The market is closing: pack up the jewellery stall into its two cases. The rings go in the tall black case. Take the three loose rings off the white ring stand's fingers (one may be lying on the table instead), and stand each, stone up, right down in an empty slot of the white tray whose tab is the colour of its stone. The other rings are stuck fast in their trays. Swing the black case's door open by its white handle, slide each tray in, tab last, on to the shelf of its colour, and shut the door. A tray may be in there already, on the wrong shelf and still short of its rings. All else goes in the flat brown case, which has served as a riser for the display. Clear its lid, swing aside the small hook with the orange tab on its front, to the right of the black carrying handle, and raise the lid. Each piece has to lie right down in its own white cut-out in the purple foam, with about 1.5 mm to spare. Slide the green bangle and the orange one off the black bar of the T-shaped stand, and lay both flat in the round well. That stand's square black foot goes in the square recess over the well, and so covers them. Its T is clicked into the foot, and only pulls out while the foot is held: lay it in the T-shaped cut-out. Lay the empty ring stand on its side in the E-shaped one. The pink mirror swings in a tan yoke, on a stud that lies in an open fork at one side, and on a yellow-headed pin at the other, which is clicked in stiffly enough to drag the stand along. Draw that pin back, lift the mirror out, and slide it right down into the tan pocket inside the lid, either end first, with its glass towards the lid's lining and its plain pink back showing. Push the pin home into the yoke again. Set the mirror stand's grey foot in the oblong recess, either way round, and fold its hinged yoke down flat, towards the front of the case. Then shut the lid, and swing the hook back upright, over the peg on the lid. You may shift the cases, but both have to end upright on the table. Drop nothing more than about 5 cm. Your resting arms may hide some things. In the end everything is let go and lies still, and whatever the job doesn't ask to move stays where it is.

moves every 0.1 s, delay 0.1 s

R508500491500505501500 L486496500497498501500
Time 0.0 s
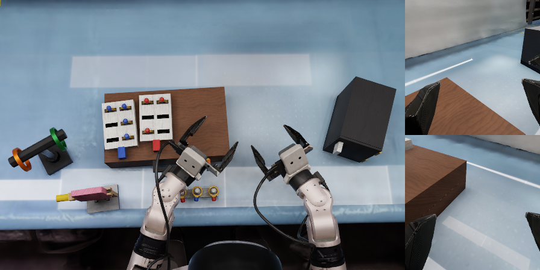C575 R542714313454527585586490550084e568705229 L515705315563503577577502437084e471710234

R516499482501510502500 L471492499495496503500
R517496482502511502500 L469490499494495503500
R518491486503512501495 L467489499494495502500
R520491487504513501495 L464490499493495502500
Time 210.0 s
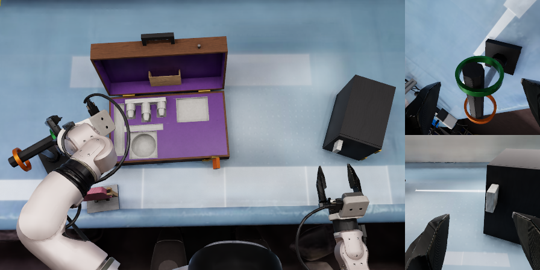C575 R577712296495508600600500505059e582687210 L425708310446581522545550426083e442655263

L493510503
L495508504
L497506503
L497506502
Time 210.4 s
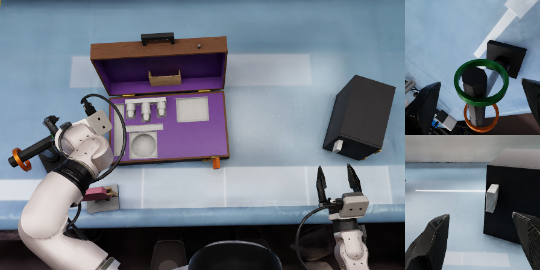C575 R577712296495508600600500505059e582687210 L423712311446581522545551426083e442656264

L497506502
L496507502
L496506502
L498504502499500501460
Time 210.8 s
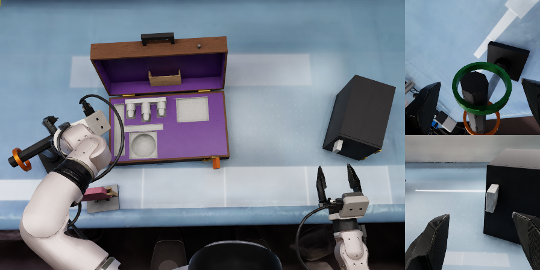C575 R577712296495508600600500505059e582687210 L422713312446581522545551426083e442657264

L500502501499500501460
L500501500499500501460
L498500499500500501460
L498500499500500501460
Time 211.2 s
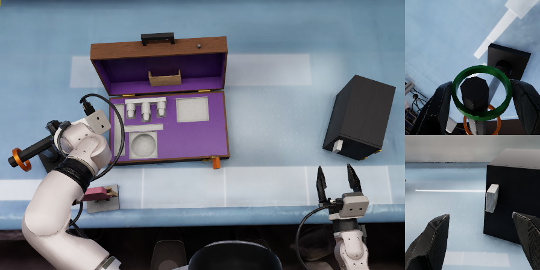C575 R577712296495508600600500505059e582687210 L422714312446581522545550426057e443658264

L499500499499500501460
hold
hold
hold
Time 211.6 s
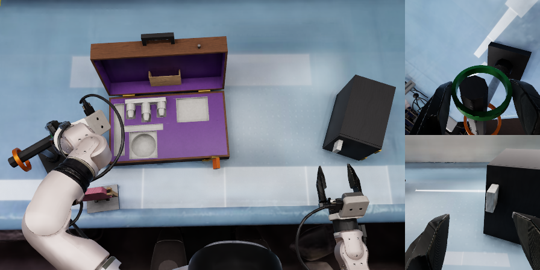C575 R577712296495508600600500505059e582687210 L421714312445581522544551426057e443658265

hold
L505498503
L510496506
L515496510
L517497512
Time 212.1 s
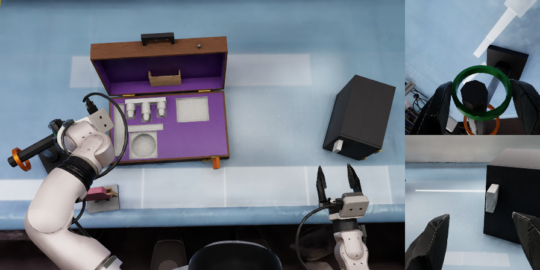C575 R577712296495508600600500505059e582687210 L424714313445581521544550425057e444658266

L516497510503498498490
L515496507506497496490
L514496503510495493490
L516498501511495492490
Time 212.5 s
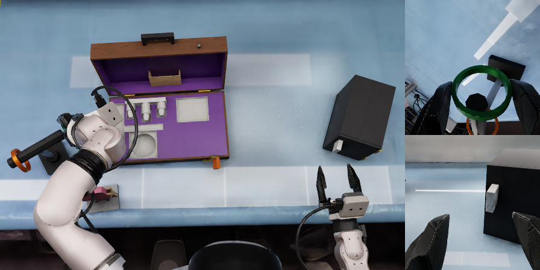C575 R577712296495508600600500505059e582687210 L429713316446581523547552428057e446659268

L515497500512495491490
L515496501512495491490
L515496502513495490490
L516496503513495490490
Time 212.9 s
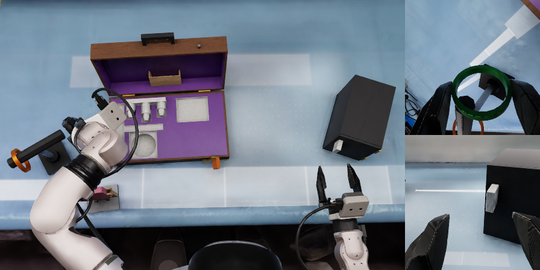C575 R577712296495508600600500505059e582687210 L433713315451582530556556439057e444662266

L516495503514495490490
L516494503514495491490
L516494503514495491490e495510492
L517493505514495490490e495508493
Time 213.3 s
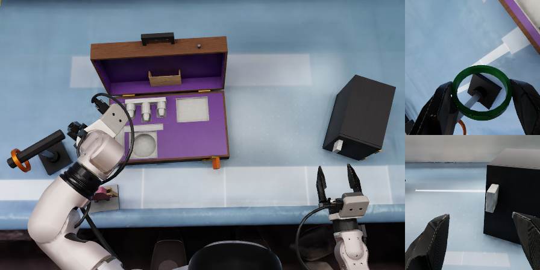C575 R577712296495508600600500505059e582687210 L436714315456582537565558451057e442667263

L518496503513496489490
L516497502513495490490
L518496503514496490490
L517494504515496490490
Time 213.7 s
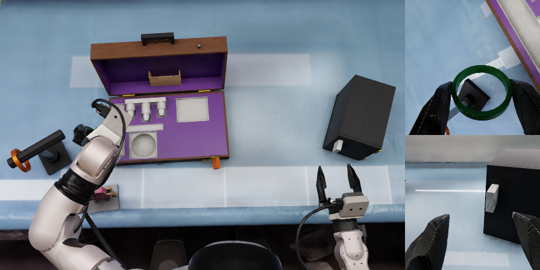C575 R577712296495508600600500505059e582687210 L442715314462580546575556464057e440672260

L516494504515496490490e493502488
L517494504515495490490e492498488
L517497502514495490490
L519502500513496489490
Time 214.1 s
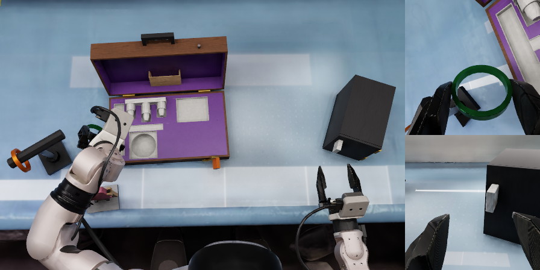C575 R577712296495508600600500505059e582687210 L446715315466576556582553478057e439675256

L516499501513495490490
L515496503514495491490
L515496503514495491490
L515497502514495490490
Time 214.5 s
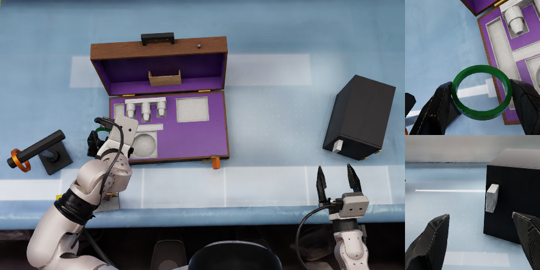C575 R577712296495508600600500505059e582687210 L450716314469572562587548488057e438679253

L515497502515495490490
L514496503515494491490
L514497503515494491490
L513497503515495492490
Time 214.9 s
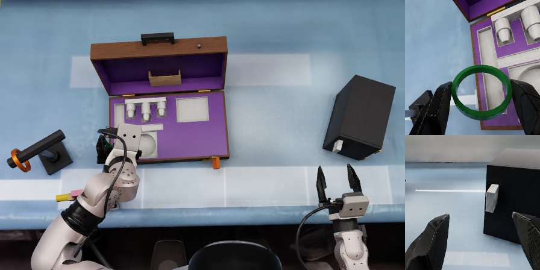C575 R577712296495508600600500505059e582687210 L454718314472566569592539500057e438684249

L512497502515495492490
L513497502515495492490
L513498501514495491490
L513499501514495492490
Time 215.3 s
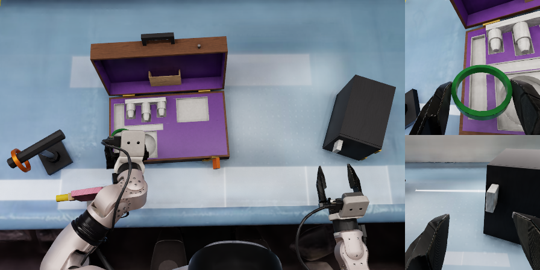C575 R577712296495508600600500505059e582687210 L458719314473558577595530511057e441690245

L513500500514495492490
L514501500514495492490
L513502499513495492490
L512502500513495492490
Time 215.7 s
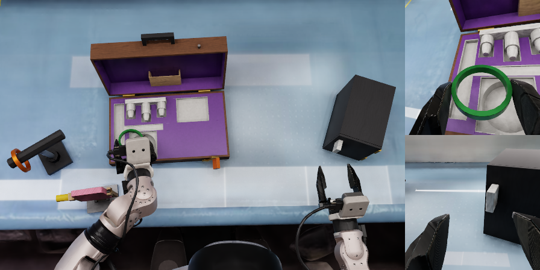C575 R577712296495508600600500505059e582687210 L462721314472549582596518521057e444696242

L508500499509497494490
L507500499508497495490
L507501499507498496490
L508503498507497495490
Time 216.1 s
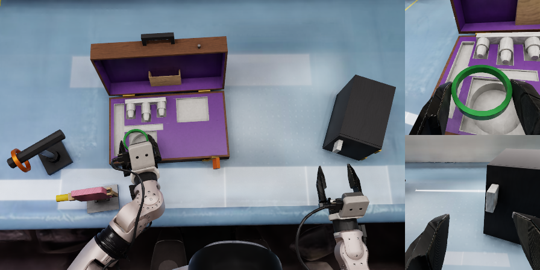C575 R577712296495508600600500505059e582687210 L465722314471543586596510527057e448699239

L508502498507498495490
L508502498507498495490
L508502498506498495490
L506501498504499497490
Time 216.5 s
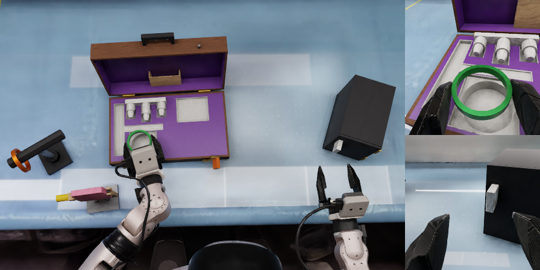C575 R577712296495508600600500505059e582687210 L467724314469538587595504532057e451702238

L504499498502500498490
L503499498
L503499498
L503499498
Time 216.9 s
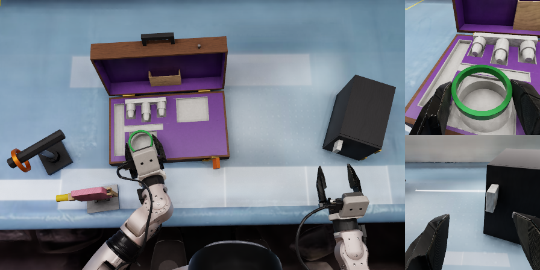C575 R577712296495508600600500505059e582687210 L467724314469536588594502533057e452703237

L503499497
L503498498
L502498499
hold
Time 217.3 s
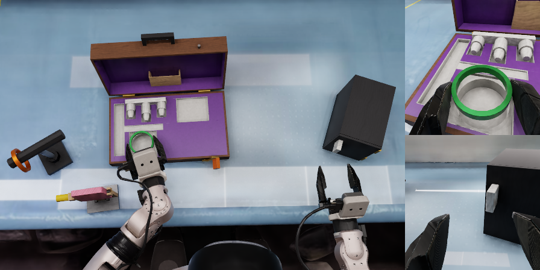C575 R577712296495508600600500505059e582687210 L468724314470536588595501532057e452703237

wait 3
L500503500
L500506500501500500490
L500508500
L500509500
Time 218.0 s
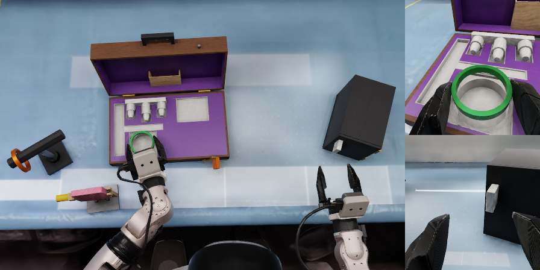C575 R577712296495508600600500505059e582687210 L468725314470536588595500532057e452703236

L500509501
L500507500
L500504500500500500514
L500502500501500500513
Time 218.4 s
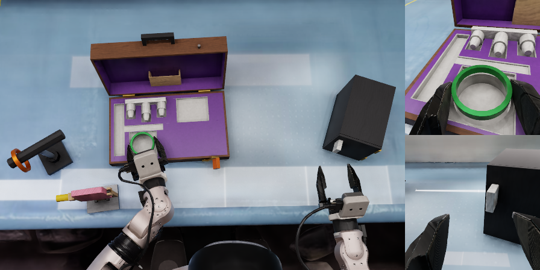C575 R577712296495508600600500505059e582687210 L468727314470535589595500532058e453704236

L501501500500500500511
hold
hold
hold
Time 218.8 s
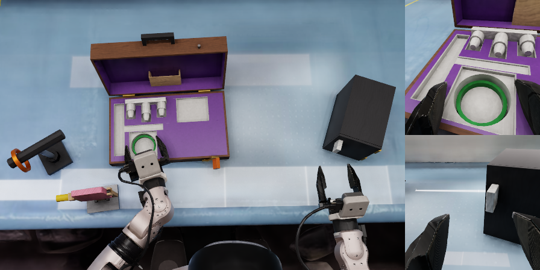C575 R577712296495508600600500505059e582687210 L468727314470535589595500532069e453704236

hold
hold
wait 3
L502488493
L504475487
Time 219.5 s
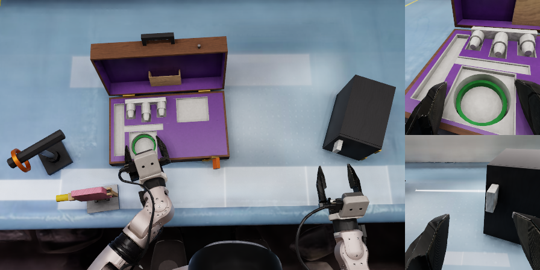C575 R577712296495508600600500505059e582687210 L468727314470535589595500532069e452703236

L498464495498501503500
L492462506495502505500
L482465516491503509500
L477469518488504510500
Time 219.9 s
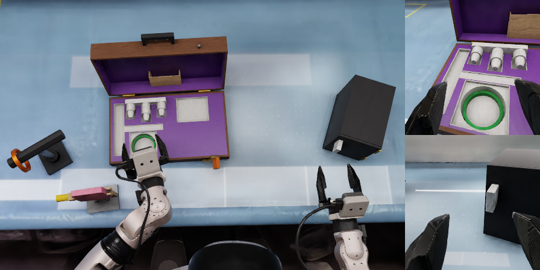C575 R577712296495508600600500505059e582687210 L468716313471537588596506529069e448700239

L470473518485504513500
L467475516484504513500
L463478512483504514500
L462481509483503513500
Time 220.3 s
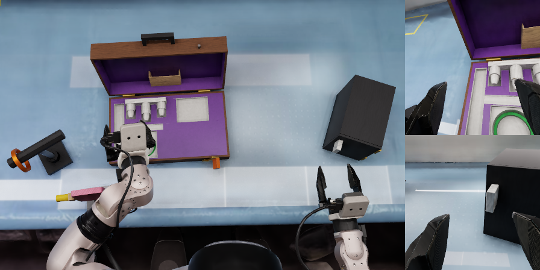C575 R577712296495508600600500505059e582687210 L459707320470547583595526520069e442689248

L463484505483503513500
L465486503484503513500
L469488499485503513506
L474490496485503513506
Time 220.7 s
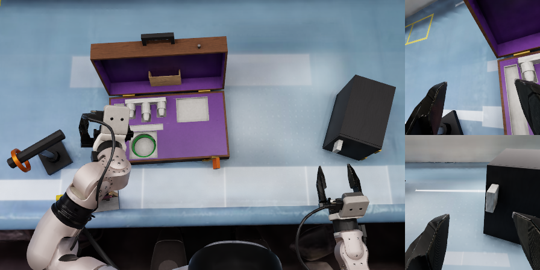C575 R577712296495508600600500505059e582687210 L448701322466556575589544507070e438678253

L479492493487503512505
L482493492488502511500
L483494491489502510500
L483493491489502510500
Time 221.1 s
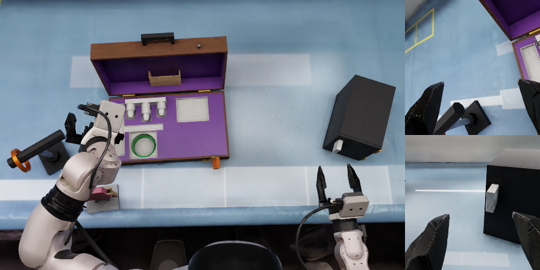C575 R577712296495508600600500505059e582687210 L443700320462563568582557493076e437671255

L477493488488502512505
L473493486487503514505
L465492485486503516505e494474492
L461492485486503516500e494471488
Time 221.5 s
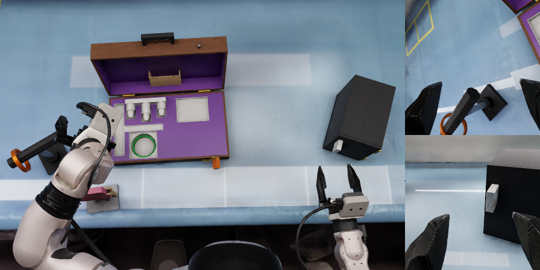C575 R577712296495508600600500505059e582687210 L437699315457568559572565477080e436666255

L457496484486503516500
L457501483486504515500
L468498490492503511500
L473498492493503510500
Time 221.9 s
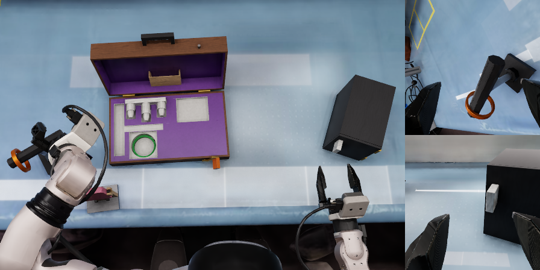C575 R577712296495508600600500505059e582687210 L424699309448570549559571461082e434658251

L474501491492503510500
L470501486492503513500
L473503485493503512500
L480502489495503509500
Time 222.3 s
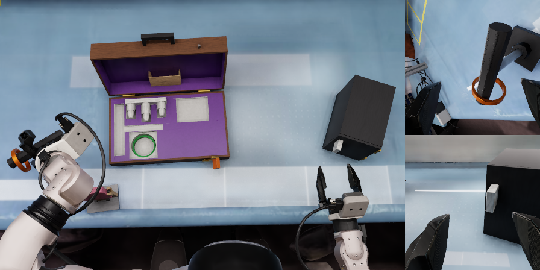C575 R577712296495508600600500505059e582687210 L416702304442570543548571449082e433656247

L484502491496502507500
L488501493498501506500
L489501493499500505500
L490499495500500505500
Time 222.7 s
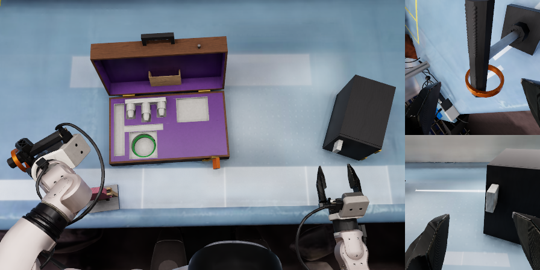C575 R577712296495508600600500505059e582687210 L413705299439569539541570441082e433656245

L490498497501500504500
L491497497501500504500
L490497497501500504500
L491497497501500504500
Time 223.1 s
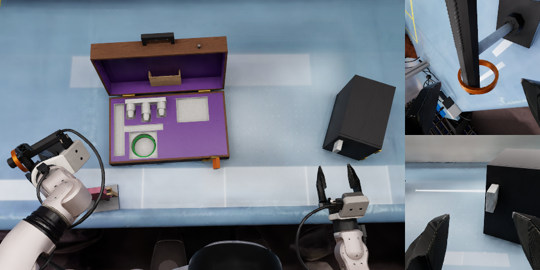C575 R577712296495508600600500505059e582687210 L412707297438568538538569439082e433656244

L491496499501499503500
L493494501502499503500
L493493502503499502500
L494493503503499502500
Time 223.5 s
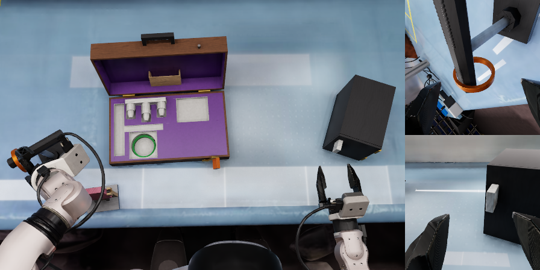C575 R577712296495508600600500505059e582687210 L411708296437568538537569438082e432656244

L494493503503499501500
L494493503503498502500
L496493503503499501500
L496495502
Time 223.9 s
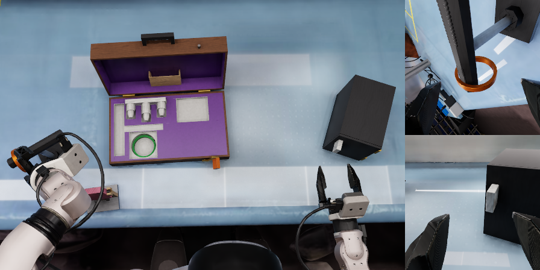C575 R577712296495508600600500505059e582687210 L410707296436567538536570438082e432656244

L499498501
hold
hold
hold
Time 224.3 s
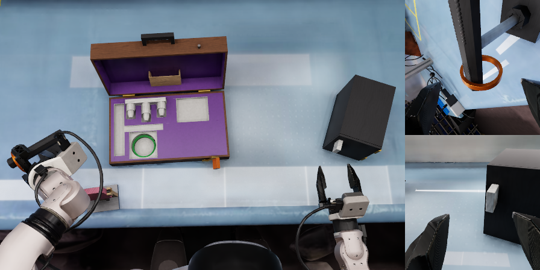C575 R577712296495508600600500505059e582687210 L410706297436566539536571440082e432655243

hold
L495504499500499499500
L490507499500499498500
L487510502
L487512504
L491508505
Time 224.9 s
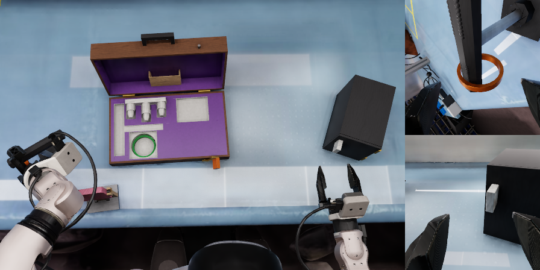C575 R577712296495508600600500505059e582687210 L406709297436567539538571441082e432656243

L494508505
L494507504
L494509504
L495506503
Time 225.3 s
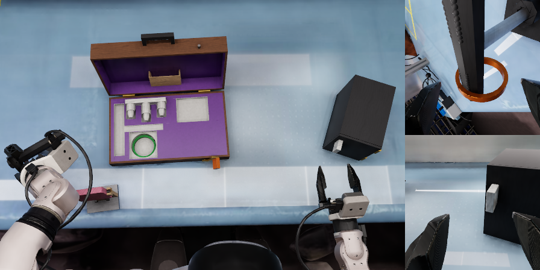C575 R577712296495508600600500505059e582687210 L403711299436567539538571441082e432657244

L496506503
L496506503
L496508504
L496507503
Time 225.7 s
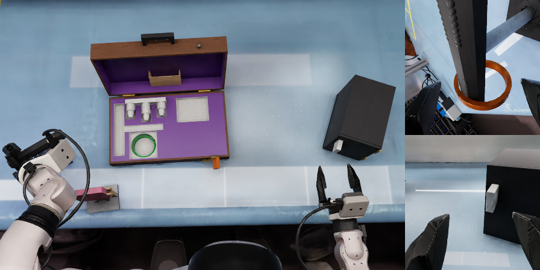C575 R577712296495508600600500505059e582687210 L402713299436567539538571441082e432658245

L497504502500501500460
L499502501500501500460
L500502501500501500460
L499501499499500501460
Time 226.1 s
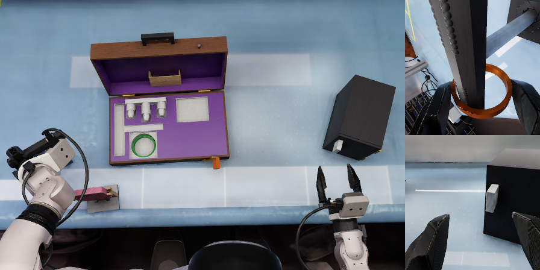C575 R577712296495508600600500505059e582687210 L401714300437567540538571441057e433659246

L499501499499500501460
L500501500499500500460
hold
hold
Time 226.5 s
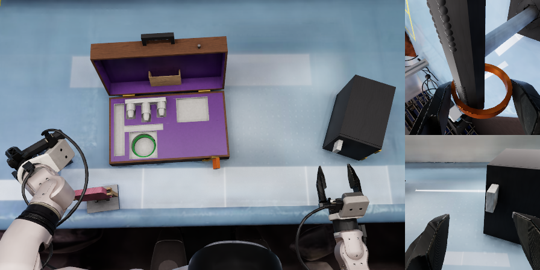C575 R577712296495508600600500505059e582687210 L401714300436567539538571441057e433659246

hold
hold
L497498497
L492495493
L485495490
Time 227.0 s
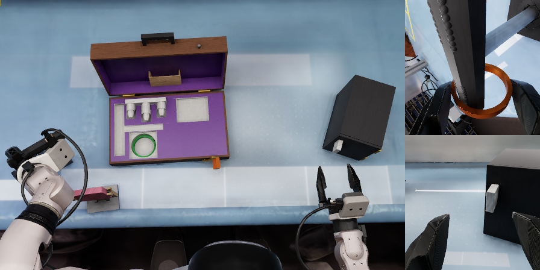C575 R577712296495508600600500505059e582687210 L401714300437567539538570440057e433658245

L480496488
L483496484
L485493481501499499490
L491489475501499497490
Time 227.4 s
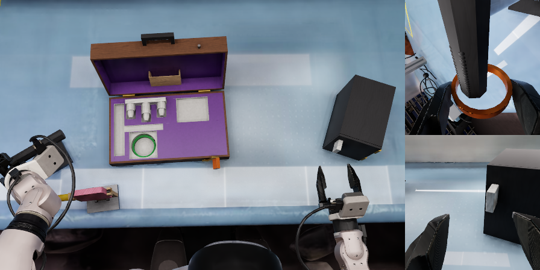C575 R577712296495508600600500505059e582687210 L395713295437567539538570440057e432656241

L497488473501500494490
L505480473501500492490
L513475476501500491490
L523465493501500492490
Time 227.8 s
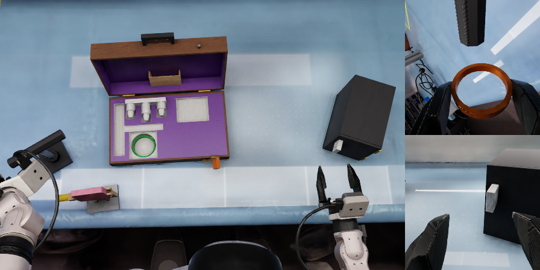C575 R577712296495508600600500505059e582687210 L394705284441571538544568442057e433648232

L529457511502500493490
L529456529506499492490
L523457536510497492490
L516468541515496490490
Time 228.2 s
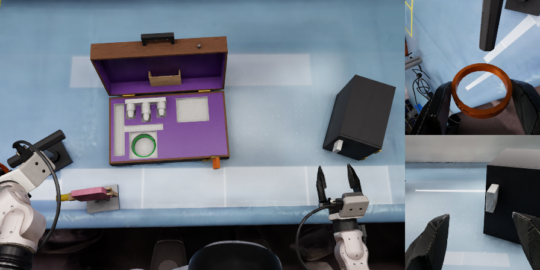C575 R577712296495508600600500505059e582687210 L403694290449575542550565443057e434645229

L510476540518494489490
L505485539520494489490
L505491539520494488490
L502494526514496492490
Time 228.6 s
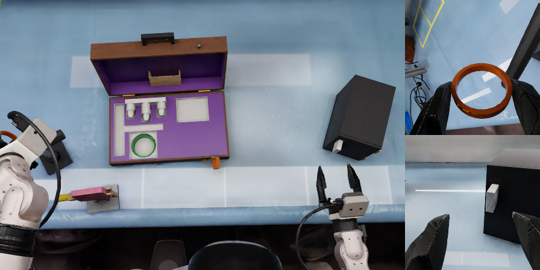C575 R577712296495508600600500505059e582687210 L408687305456572553561568459057e433650236

L505497526514497492490
L507498529516497491490
L514502533517498489490
L514503529517497489490
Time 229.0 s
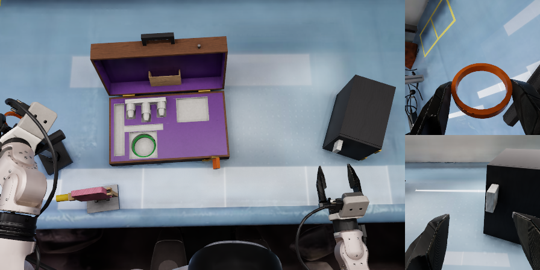C575 R577712296495508600600500505059e582687210 L411688316462566565570566474057e433653242

L522506524517497488490
L530508522518496486490
L526504515513498488490
L531504510512498488490
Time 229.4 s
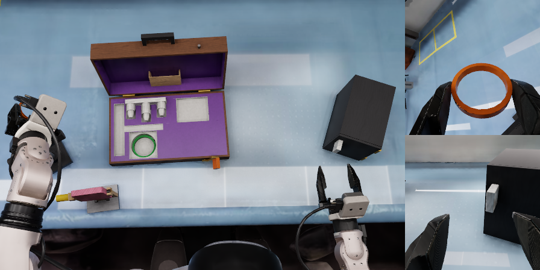C575 R577712296495508600600500505059e582687210 L418692322467560573578561486057e433656244

L534505506512497489490
L540510504512497488490
L541509503512497487490
L541509500512497487490
